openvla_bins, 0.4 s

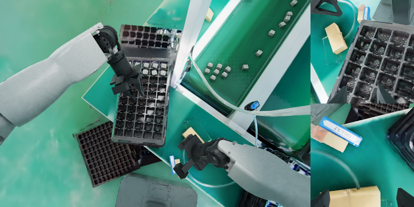R 118 184 759, -32 23 92, -62 -79 -2, 67. L -60 -29 695, 40 76 51, -91 31 26, 30. Camera 918, -1 -21 -98

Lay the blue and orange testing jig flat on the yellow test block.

123 147 129 133 130 62 193 128 128 128 128 128 128 89
